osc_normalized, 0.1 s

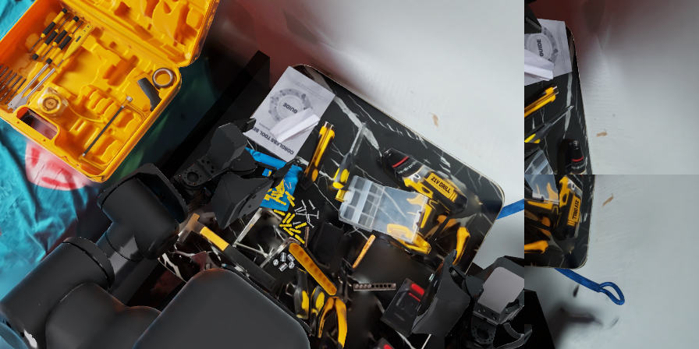R 463 -230 170, 81 12 -57, 14 -99 -1, 105. L 446 193 142, 90 -21 -38, -23 -97 0, 98. Camera 43 -71 1364, 26 19 -95, 59 -81 0

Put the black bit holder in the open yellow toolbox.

[0.000, 0.000, 0.000, 0.000, 0.000, 0.000, -1.00, -0.035, -0.092, -0.018, 0.032, 0.050, -0.054, -0.70]
